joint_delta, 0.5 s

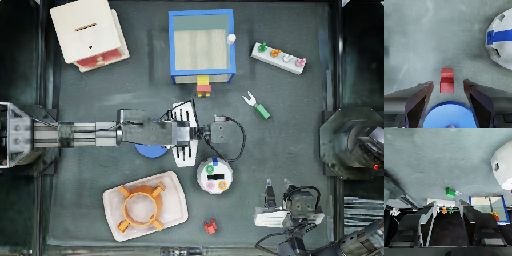R joints 47 8 26 -31 92 147, -101 -223 115, 73 2 -68, -2 100 2, 34. L joints 2 20 6 1 51 -3, 19 1 68, 1 -22 -98, -100 -7 0, 39. Camera 0 -2 870, 5 0 -100, 1 -100 0

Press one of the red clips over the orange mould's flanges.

R500500500500500500501 L500500501500501500461
